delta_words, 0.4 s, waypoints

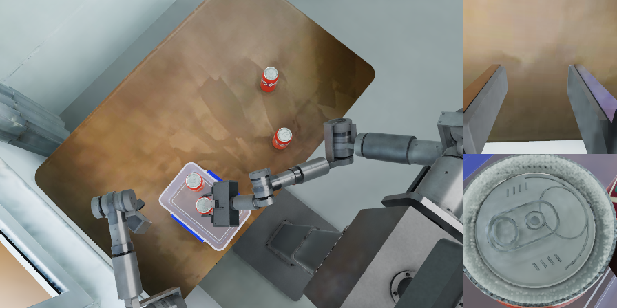R -99 1207 53, -66 75 -1, -2 0 100, 65. L -324 1164 15, 7 100 -6, 79 -10 -60, 33. Camera 1316, 0 98 20, 100 0 0

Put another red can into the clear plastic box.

R right 1 up 5 tipaway 0 open 15 L right 3 up 1 away 3 tipaway 0 close 1
